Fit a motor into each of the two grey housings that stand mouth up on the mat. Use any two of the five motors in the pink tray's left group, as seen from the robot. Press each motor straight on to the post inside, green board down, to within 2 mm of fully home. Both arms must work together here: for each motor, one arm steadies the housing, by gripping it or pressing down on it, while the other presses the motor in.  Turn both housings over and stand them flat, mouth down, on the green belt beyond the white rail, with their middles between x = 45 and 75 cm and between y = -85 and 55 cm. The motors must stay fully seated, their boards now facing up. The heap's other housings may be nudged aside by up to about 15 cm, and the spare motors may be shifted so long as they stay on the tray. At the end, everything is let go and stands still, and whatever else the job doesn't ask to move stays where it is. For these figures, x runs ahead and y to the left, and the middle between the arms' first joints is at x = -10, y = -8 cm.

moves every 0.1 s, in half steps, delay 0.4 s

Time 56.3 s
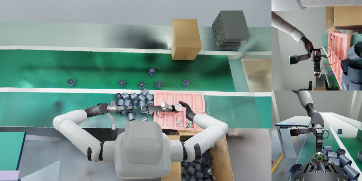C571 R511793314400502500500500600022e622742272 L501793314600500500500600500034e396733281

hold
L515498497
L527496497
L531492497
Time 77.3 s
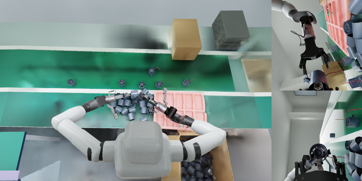C571 R507783340416500554500600500069e622749262 L497783340598500521495597525023e395730281

R488504508
R491502508
R493502507
R494502506
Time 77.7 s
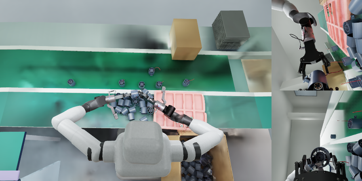C571 R505783342416500554500600500069e619752263 L497783340598500521495597525023e395730281

R496502505e493510493
Re495510492
R502502499498500501460
R502504499500500500460
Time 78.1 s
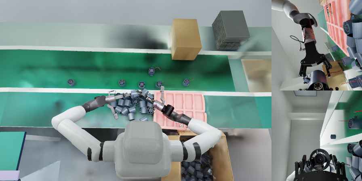C571 R503783344416500554500600500069e618753263 L497783340598500521495597525023e395730281

R502502499500500500460
R500500500500500500460
R500500500500500500460
R500500500500500500460
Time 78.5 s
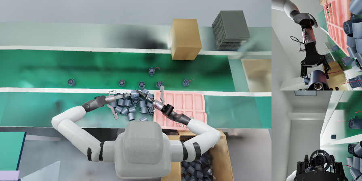C571 R503783344416500554500600500053e617754262 L497783340598499521495597525023e395730281

hold
hold
hold
hold
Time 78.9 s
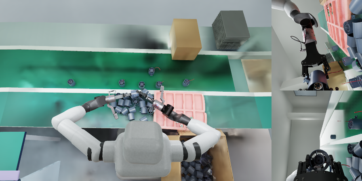C571 R503783344416500554500600500053e617754262 L497783340598499521495597525023e395730281

L500500500500500500514
L500500500500500500506
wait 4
L473500496
L447500489
